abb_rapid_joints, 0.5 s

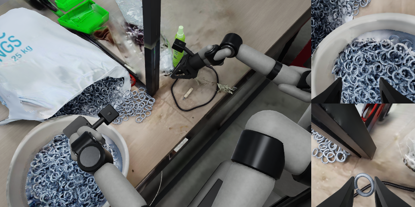R joints 9 16 -7 -118 17 62 -17, 490 -87 99, 54 48 -69, 39 -87 -30, 24. L joints -5 69 -2 -113 -11 2 -63, 496 327 208, 36 -27 -89, -92 4 -38, 46. Camera 98 488 1019, 34 -40 -85, -76 -65 0
T_ROB_R: MoveAbsJ [9.0,16.2,-7.4,-118.1,16.6,61.5,-16.7], vmax, fine, tool0;
T_ROB_R: g_MoveTo 23.8;
T_ROB_L: MoveAbsJ [-4.9,68.7,-1.6,-112.7,-10.9,2.3,-63.1], vmax, fine, tool0;
T_ROB_L: g_MoveTo 45.7;

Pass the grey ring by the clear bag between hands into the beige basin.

T_ROB_R: MoveAbsJ [16.3,20.2,0.0,-120.9,33.5,50.6,-44.5], vmax, fine, tool0;
T_ROB_R: g_MoveTo 18.0;
T_ROB_L: MoveAbsJ [15.1,71.8,8.5,-114.6,10.6,-29.8,-47.7], vmax, fine, tool0;
T_ROB_L: g_MoveTo 46.0;
